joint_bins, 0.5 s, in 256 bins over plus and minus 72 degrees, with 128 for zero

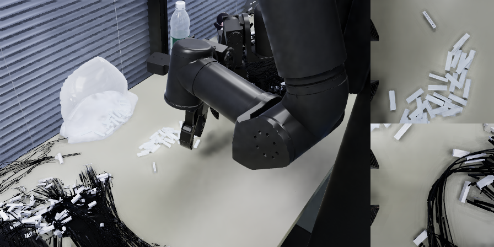R joints -12 -33 69 -111 -112 -29 -82, 212 -75 52, -1 1 -100, -76 -65 0, 42. L joints 21 1 -13 -118 75 64 82, 203 91 78, 11 3 -99, 25 -97 0, 46. Camera -246 665 707, 49 -60 -63, -77 -63 0

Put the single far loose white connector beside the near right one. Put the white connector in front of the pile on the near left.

102 142 117 165 104 132 133 103 111 129 114 153 135 107 131 104
